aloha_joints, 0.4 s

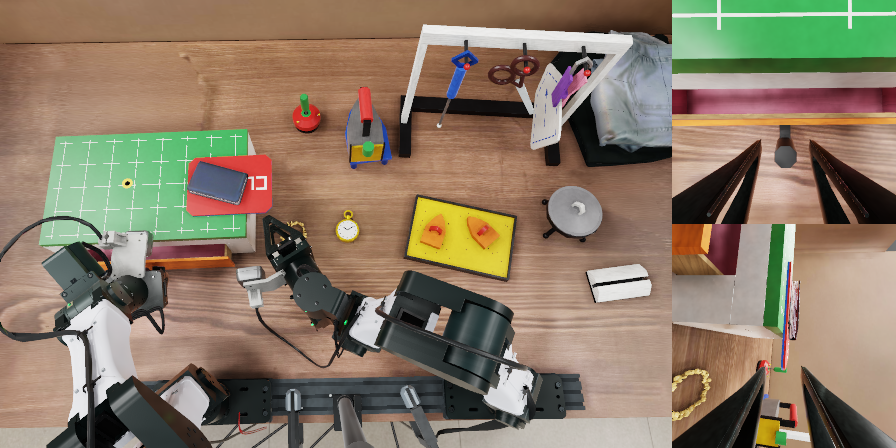R joints 65 120 42 70 33 -86, 287 143 115, 84 52 -11, 10 6 99, 35. L joints 39 70 30 -29 16 36, 212 365 55, 43 0 -90, 1 -100 0, 49. Camera 25 35 903, 32 0 -95, -2 -100 0
[0.676, 1.218, 0.517, -0.512, 0.272, 0.632, 0.51, 1.143, 2.091, 0.741, 1.219, 0.567, -1.501, 0.37]

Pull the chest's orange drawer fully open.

[0.666, 1.234, 0.516, -0.501, 0.248, 0.618, 0.50, 1.143, 2.091, 0.741, 1.219, 0.567, -1.501, 0.36]
